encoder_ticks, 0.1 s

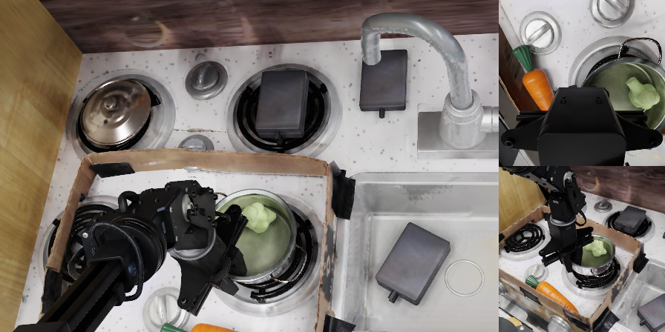R joints 6 -4 50 3 44 -63, 205 24 62, -2 1 -100, 92 -39 -2, 10. Camera 9 -191 705, 41 28 -87, 9 -96 -26
2118,2006,2612,2078,2552,1331,10

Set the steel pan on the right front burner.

2110,2011,2612,2071,2539,1325,0
